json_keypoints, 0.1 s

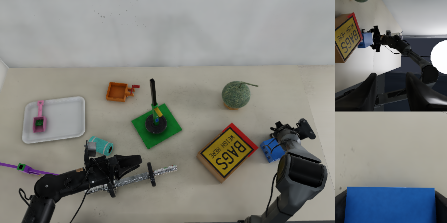R 324 -515 39, 15 -48 -86, -95 -31 0, 83. L 181 78 342, 35 -90 -26, 4 -26 97, 33. Camera -2 -7 1046, 43 -1 -90, -2 -100 0
{"right": {"points": [306.1, -457.6, 142.4, 373.0, -499.4, 38.4, 275.1, -530.9, 38.9]}, "left": {"points": [139.5, 185.9, 373.0, 182.4, 70.9, 367.6, 180.1, 84.4, 316.9]}}

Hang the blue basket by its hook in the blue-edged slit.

{"right": {"points": [305.0, -457.5, 157.9, 352.6, -505.4, 54.0, 293.2, -524.5, 54.2]}, "left": {"points": [139.7, 185.9, 372.8, 182.5, 71.0, 367.4, 180.3, 84.3, 317.3]}}
